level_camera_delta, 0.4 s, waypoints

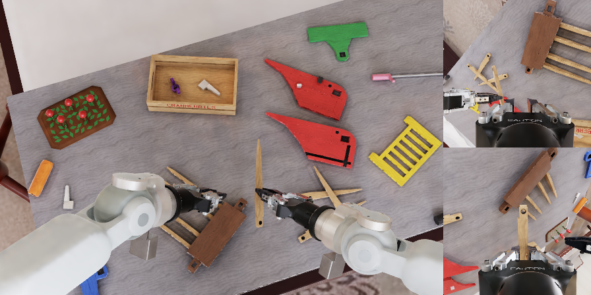R 84 1218 323, -59 63 51, -79 -57 -22, 15. L -6 1182 307, 52 80 31, -83 40 39, 25. Camera 1458, 0 95 33, 100 0 0

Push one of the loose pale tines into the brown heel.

R473490500507498516485 L501467536503492484499
